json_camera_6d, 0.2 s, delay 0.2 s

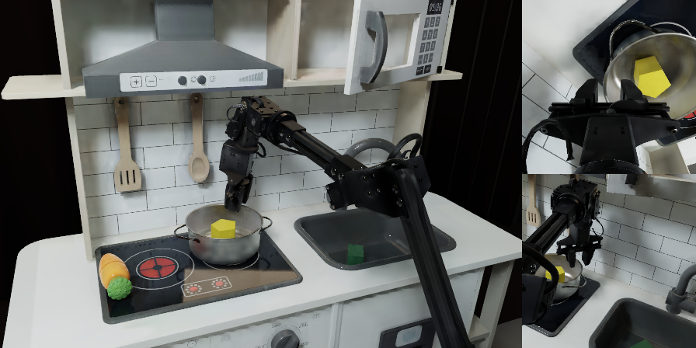R -39 42 752, -18 88 44, -29 38 -88, 28. Camera 385, 3 -93 -37
{"arm": {"position": [-0.039, 0.042, 0.752], "rotation": [0.940, 0.285, -0.185, -0.287, 0.376, -0.881], "gripper": 0.028}}

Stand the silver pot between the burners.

{"arm": {"position": [-0.038, 0.068, 0.767], "rotation": [0.944, 0.259, -0.205, -0.288, 0.344, -0.894], "gripper": 0.000}}
